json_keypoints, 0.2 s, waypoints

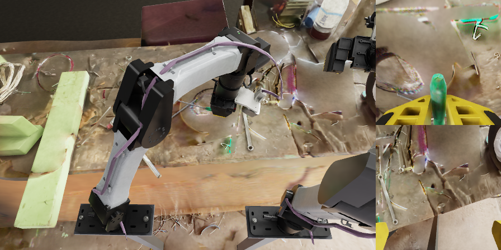R 257 -340 301, 43 -11 -90, -25 -97 1, 94. L 292 -61 109, 5 11 -99, -98 22 -3, 12. Camera -120 -2 710, 51 5 -86, 2 -100 -4
{"right": {"points": [205.8, -326.2, 408.4, 271.0, -284.5, 300.3, 243.0, -395.3, 301.1]}, "left": {"points": [285.1, -75.0, 227.7, 276.0, -57.9, 108.2, 307.1, -64.8, 109.1]}}

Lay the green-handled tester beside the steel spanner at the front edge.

{"right": {"points": [205.8, -326.1, 408.4, 271.1, -284.4, 300.3, 242.9, -395.3, 301.1]}, "left": {"points": [266.9, -119.0, 213.7, 269.1, -100.1, 94.8, 284.9, -112.4, 94.8]}}
